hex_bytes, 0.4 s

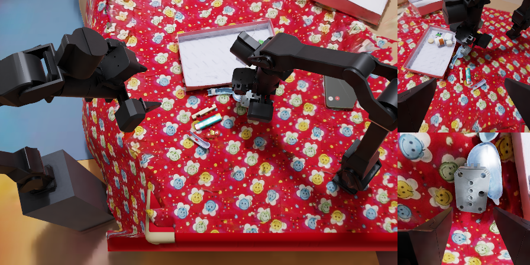R 155 884 437, 0 100 6, 20 -6 98, 50. L -116 649 348, 70 66 28, 38 -2 -93, 86. Camera 934, -2 94 35, 100 2 0

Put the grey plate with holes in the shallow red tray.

7FD7EF9018008008006DA800800800800800800000
